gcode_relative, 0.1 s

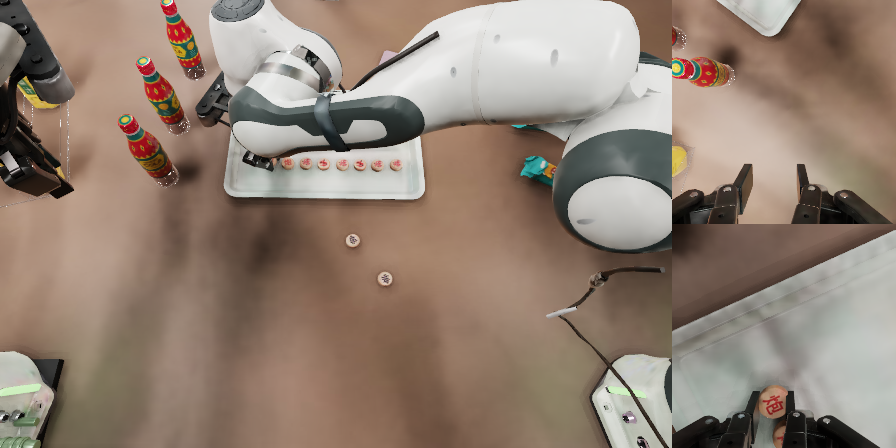R 448 118 20, 0 0 -100, 91 -41 0, 23. L 248 335 285, -1 0 -100, -81 -59 1, 41. Camera 0 0 700, 41 -2 -91, 0 -100 2

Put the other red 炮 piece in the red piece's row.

T1 G91 G1 X-0.4 Y0.1 Z0.0 A0.0 B0.0 C0.0 S0.0
T2 G91 G1 X0.0 Y0.0 Z0.0 A0.0 B0.0 C0.0 S41.2
